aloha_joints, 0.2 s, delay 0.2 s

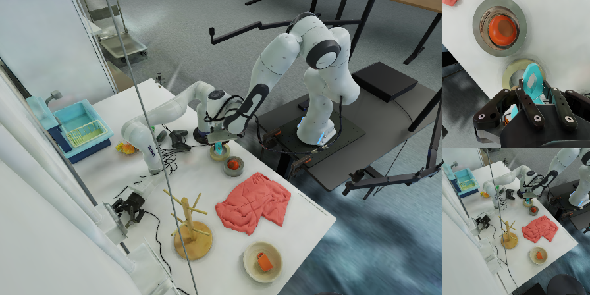R joints 9 25 -28 -132 24 151 73, 479 -192 84, -2 -1 -100, 93 -37 -2, 40. Camera 912 525 1049, -35 -55 -76, -85 53 0
[0.165, 0.440, -0.495, -2.298, 0.418, 2.643, 1.273, 0.45]

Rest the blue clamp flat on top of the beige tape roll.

[0.100, 0.473, -0.435, -2.309, 0.483, 2.703, 1.191, 0.00]
